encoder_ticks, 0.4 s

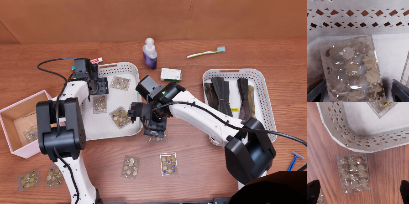R joints 43 115 92 -57 -9 -39, 293 53 103, 2 22 -97, 99 -14 -1, 83. L joints 6 124 79 -17 5 1, 496 284 20, 48 -5 -88, 4 -100 8, 68. Camera 6 58 896, 42 -1 -91, -3 -100 0
2539,3354,3092,1398,1951,1609,83,2113,3458,2949,1849,2109,2060,68

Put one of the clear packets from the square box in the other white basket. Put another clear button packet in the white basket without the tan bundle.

2517,3323,2927,1523,1925,1497,84,2102,3430,2980,1771,2092,2043,68
